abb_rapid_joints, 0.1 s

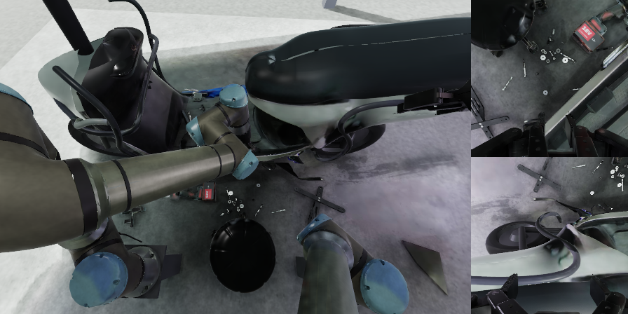R joints 44 -126 110 -95 -71 -40, 375 -415 792, 47 0 -88, 1 100 1, 88. L joints 40 -71 109 -133 -97 -7, 444 -19 448, -3 -13 -99, 67 73 -11, 28. Camera 73 2 1131, 45 2 -89, 2 -100 -1
T_ROB_R: MoveAbsJ [44.5,-126.3,110.4,-95.5,-70.8,-40.4], vmax, fine, tool0;
T_ROB_R: g_MoveTo 87.6;
T_ROB_L: MoveAbsJ [39.8,-71.1,108.9,-133.1,-96.6,-7.2], vmax, fine, tool0;
T_ROB_L: g_MoveTo 27.8;

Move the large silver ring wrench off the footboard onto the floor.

T_ROB_L: MoveAbsJ [47.8,-70.1,110.6,-133.6,-94.3,-11.9], vmax, fine, tool0;
T_ROB_L: g_MoveTo 27.7;
